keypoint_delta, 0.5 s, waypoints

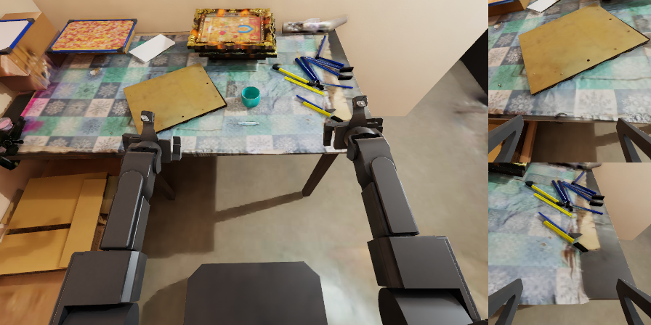R 287 506 407, 8 51 86, 99 -15 0, 99. L -266 527 377, -13 56 82, 98 18 4, 99. Base. Camera 652, -2 87 49, 100 2 0

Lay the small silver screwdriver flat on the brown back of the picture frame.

B524492500
